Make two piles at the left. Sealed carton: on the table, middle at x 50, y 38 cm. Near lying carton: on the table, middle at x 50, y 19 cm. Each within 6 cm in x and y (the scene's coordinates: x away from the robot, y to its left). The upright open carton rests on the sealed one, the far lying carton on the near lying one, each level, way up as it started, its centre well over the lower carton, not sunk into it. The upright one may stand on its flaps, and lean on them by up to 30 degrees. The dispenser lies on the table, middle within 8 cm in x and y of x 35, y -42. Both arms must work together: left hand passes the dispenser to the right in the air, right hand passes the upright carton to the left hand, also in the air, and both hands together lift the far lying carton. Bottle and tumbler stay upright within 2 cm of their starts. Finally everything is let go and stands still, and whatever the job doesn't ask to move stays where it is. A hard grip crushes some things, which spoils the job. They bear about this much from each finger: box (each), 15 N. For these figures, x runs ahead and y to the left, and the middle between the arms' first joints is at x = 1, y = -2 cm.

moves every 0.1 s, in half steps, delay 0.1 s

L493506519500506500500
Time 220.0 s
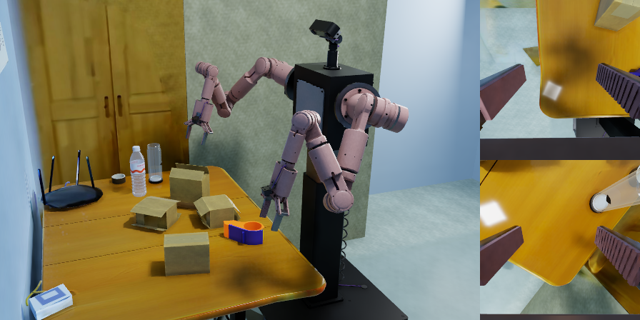C520 R450679796474596489417484553082e484649841 L520676589472596491467500594081e573651583

R498496499 L487516544501512498500
R498496499 L477526577501522498491
L470532604501530498491e482498509
L474536616501532496486e479496512
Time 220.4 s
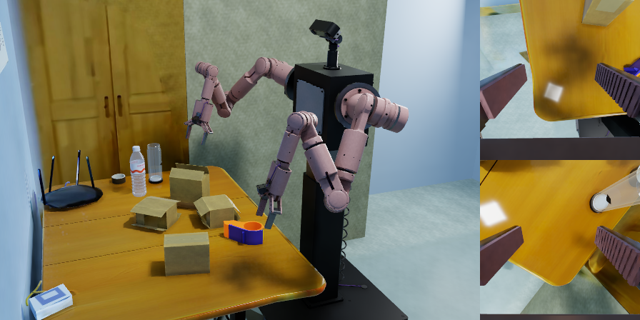C520 R450679796474596489417484553082e484649841 L514680603471596494481500598074e570652587

L480538618499534496491
L488538625501534498488
L498538626501534498492
L509536626501532498489
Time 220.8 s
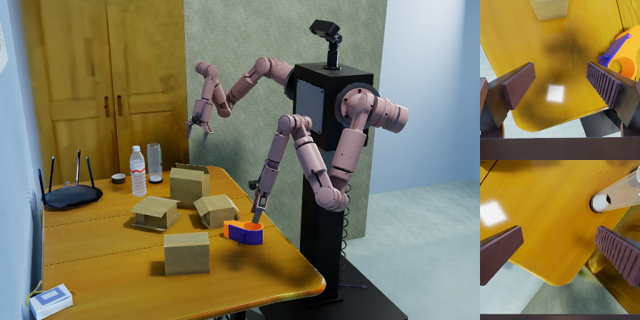C520 R450679796474596489417484553082e484649841 L511687625472596499502501600061e565652592

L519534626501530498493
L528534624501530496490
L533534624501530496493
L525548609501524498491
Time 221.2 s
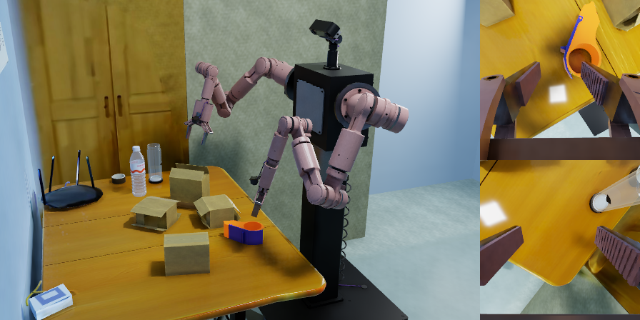C520 R450679796474596489417484553082e484649841 L514693651473596505525502597049e562656604

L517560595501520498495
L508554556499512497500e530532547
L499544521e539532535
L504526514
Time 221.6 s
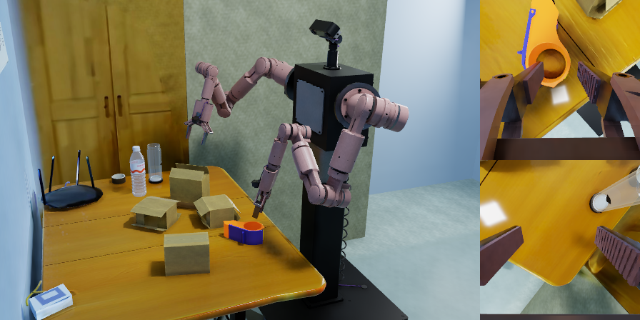C520 R450679796474596489417484553082e484649841 L516704666474596507535503593043e564660614

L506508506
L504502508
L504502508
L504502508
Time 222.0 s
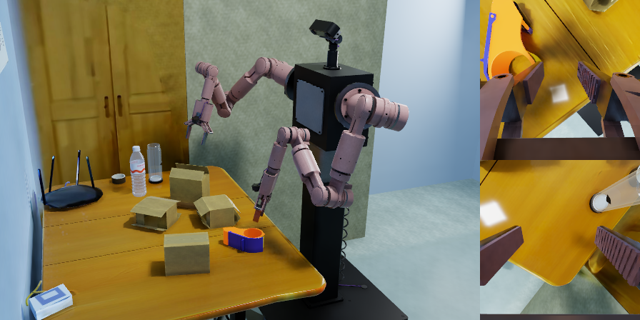C520 R450679796474596489417484553082e484649841 L517707666475597506535503594043e566662615

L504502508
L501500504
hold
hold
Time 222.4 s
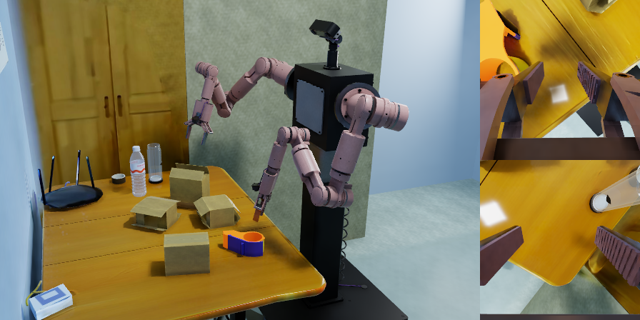C520 R450679796474596489417484553082e484649841 L517707667475597507535502594043e567662614

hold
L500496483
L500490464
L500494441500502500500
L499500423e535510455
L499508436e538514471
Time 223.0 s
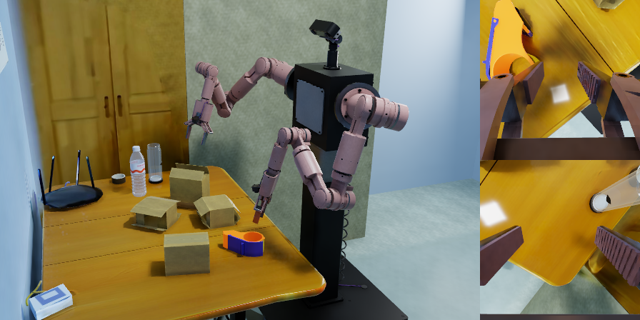C520 R450679796474596489417484553082e484649841 L516705658475596508537502593043e568662609

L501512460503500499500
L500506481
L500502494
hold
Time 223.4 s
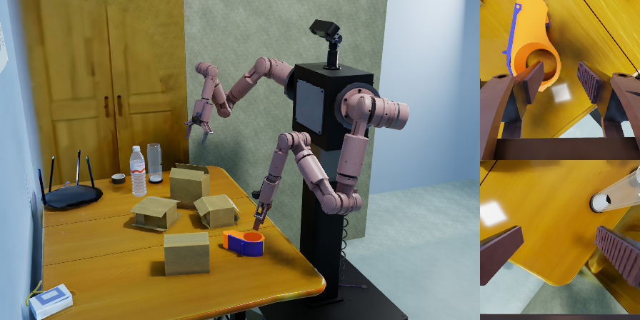C520 R450679796474596489417484553082e484649841 L516707649475597508537501593043e573663604

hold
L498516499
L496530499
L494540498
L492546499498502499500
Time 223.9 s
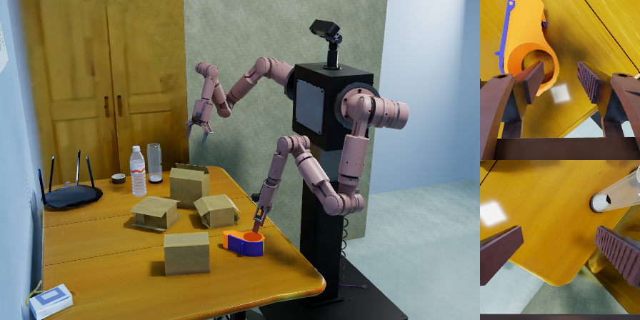C520 R450679796474596489417484553082e484649841 L515712651475596509538501593043e575664603

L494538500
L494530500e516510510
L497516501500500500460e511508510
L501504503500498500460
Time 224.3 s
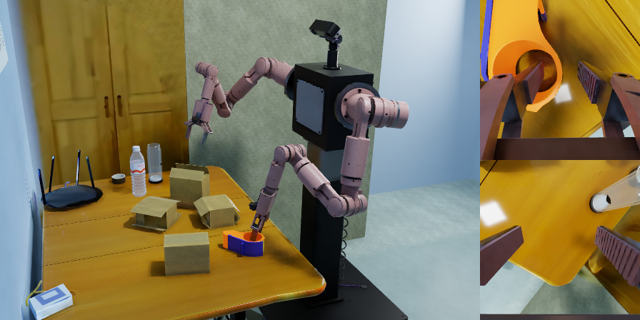C520 R450679796474596489417484553082e484649841 L514719650476597508539502592030e578665603

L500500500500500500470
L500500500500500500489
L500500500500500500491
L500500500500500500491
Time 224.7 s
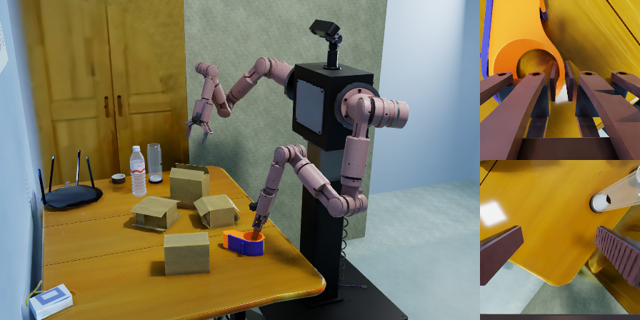C520 R450679796474596489417484553082e484649841 L514719650475597508538502592010e577665604

L499500497500500500491
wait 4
R507498481498496499500 L499482502
R512498460494490498500 L499464502
R520494431490482499500e490492486 L491436514500508500491
R528492408488478498500e486488480 L484414526500516500491
R533492399486474497500 L470410549501528503491
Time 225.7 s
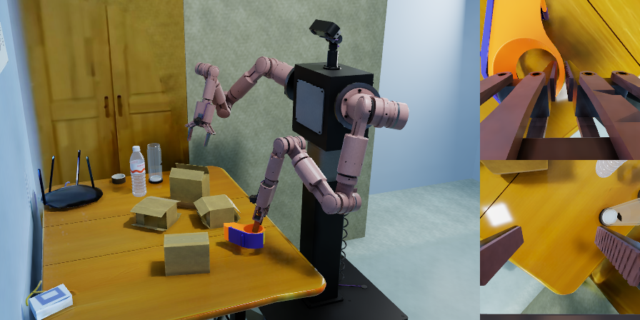C520 R454678785477595481412487546082e483649837 L514709652477597509542502591010e571662606

R535490389484472497500 L463412563501538503491
R536490385484472497500 L454424575501544503491
R538490386482472496500e497500454 L449436584501550503491
R537490388482472496500e500498458 L452454583499550502491
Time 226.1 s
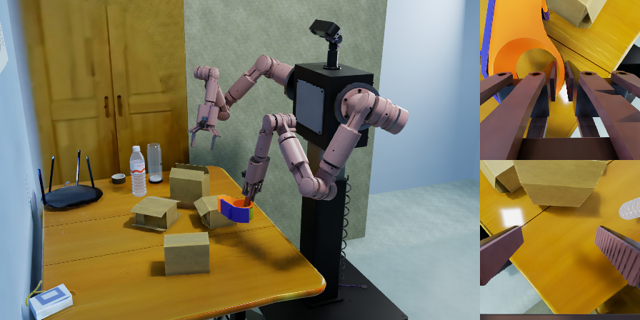C520 R461676761484593465404494527082e482649826 L506692667481597516568501573010e554651613

R537490390484472497500 L455468580500546500491
R538490386484472497500 L467482556500532500491
R538490386484472497500 L477490534499520502491
R539490389484472497500 L490496516500510500491
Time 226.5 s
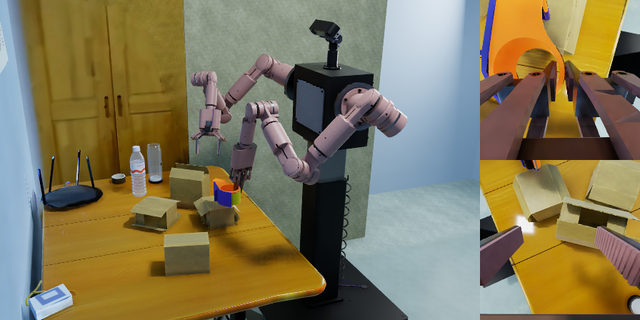C520 R470674732498587450400499503082e484649814 L498687682487597521588502548010e544640621

R537490388484472497500 L497498503
R536492398487474495500
R533492406487476495500
R525492430491484497500
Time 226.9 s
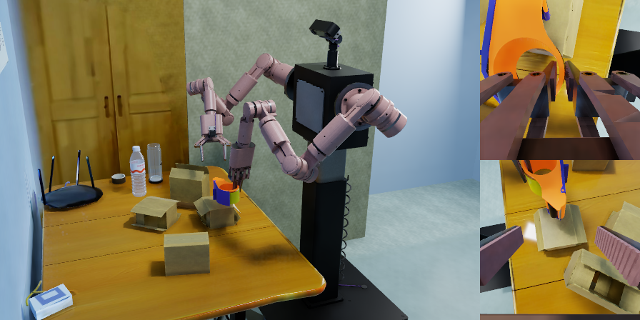C520 R477672712509581442401501485082e486648804 L498686682487597521588501547010e543639622

R517496457494490498500
R507498479496494499500
hold
hold
